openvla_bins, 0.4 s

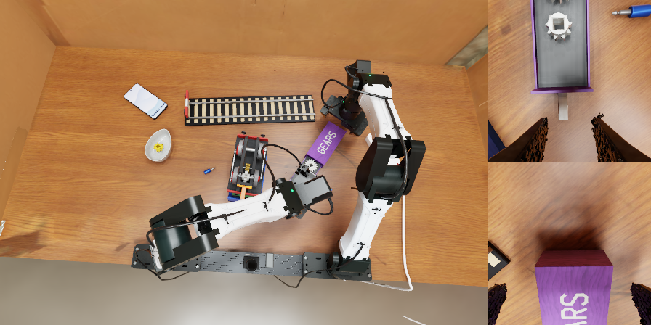R 318 -132 920, 2 25 97, 80 58 -16, 93. L 149 105 838, 21 5 98, 80 57 -21, 32. Camera 901, 1 -31 -95

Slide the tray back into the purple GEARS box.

128 133 141 128 128 128 254 129 129 143 128 129 127 92
